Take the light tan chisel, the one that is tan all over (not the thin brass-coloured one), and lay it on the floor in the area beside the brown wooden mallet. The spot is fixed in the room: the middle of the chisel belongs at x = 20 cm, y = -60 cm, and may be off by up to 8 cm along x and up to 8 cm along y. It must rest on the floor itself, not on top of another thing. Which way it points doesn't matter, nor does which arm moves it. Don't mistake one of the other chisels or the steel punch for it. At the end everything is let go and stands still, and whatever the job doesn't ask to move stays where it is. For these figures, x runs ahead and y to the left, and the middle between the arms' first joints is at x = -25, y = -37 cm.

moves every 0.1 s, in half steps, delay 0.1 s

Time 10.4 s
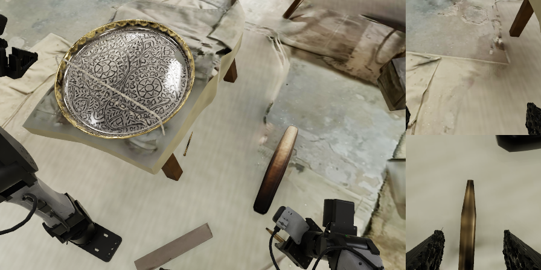C561 R552712288461587529563502578050 L390641386534557575590502457094

hold
hold
hold
R500512500500500500460
R500524500500500500460
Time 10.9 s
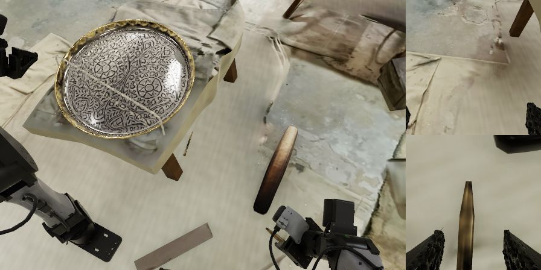C561 R552712288461587529563502578042 L390641386534557575590502457094

R499524498500500500468
R502522495497500499486
R502482495497500499488
R503440497497500499488
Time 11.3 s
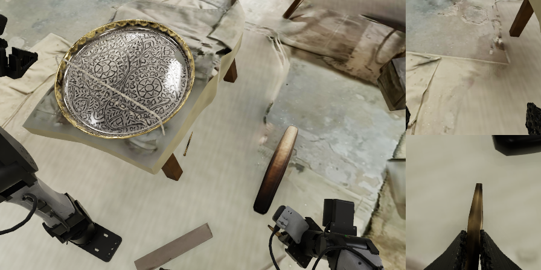C561 R552712289461587530563502578013 L390641386534557575590502457094

R511402506497500499488
R520370520
R526384523
R529414511
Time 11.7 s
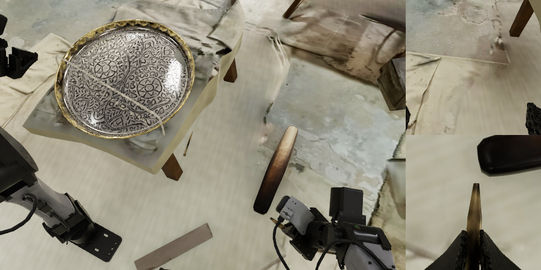C561 R554696294461586532562499579013 L390641386534557575590502457094

R519454494492502501490
R510478489492502501490
R506492489492502501490
R506492495
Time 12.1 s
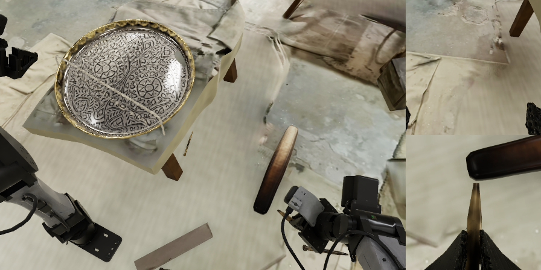C561 R555691293461587530562501578013 L390641386534557575590502457094

R509492500
R508490503
R509490505
R509488505
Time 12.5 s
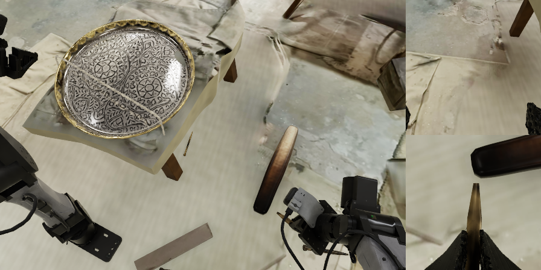C561 R555692292460587528562503578013 L390641386534557575590502457094

R509488505
R509488505
R510488507
R510488507
R509490505
R508494503
R508494503
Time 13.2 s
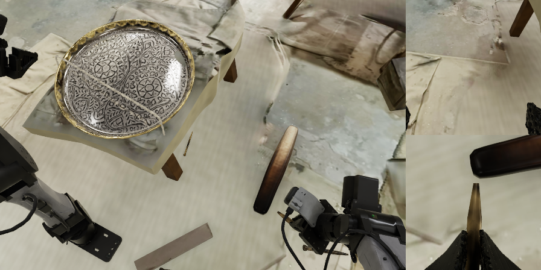C561 R555691293461587528562503578013 L390641386534557575590502457094

R508494503
R508494503
R508494503
R506494504
R504494505
R501498502
